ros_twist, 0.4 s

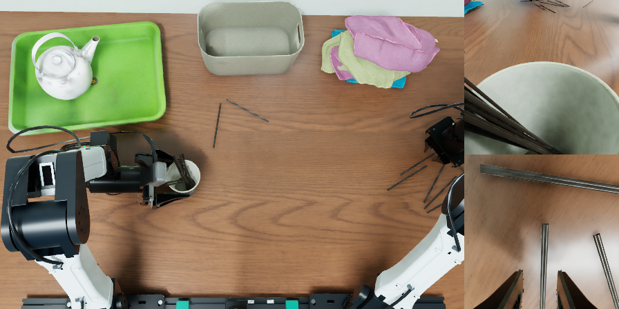R 352 -473 26, 1 0 -100, -86 -52 -1, 21. L 274 118 63, 6 -97 -23, -100 -6 0, 66. Camera 44 39 904, 33 -3 -94, -1 -100 3

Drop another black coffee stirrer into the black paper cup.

right_twist: {linear: {x: -0.003, y: 0.004, z: -0.030}, angular: {x: 0.01, y: 0.02, z: 0.00}}
right_gripper: {position: 0.022}
left_twist: {linear: {x: 0.000, y: 0.000, z: 0.000}, angular: {x: 0.00, y: 0.00, z: 0.00}}
left_gripper: {position: 0.065}
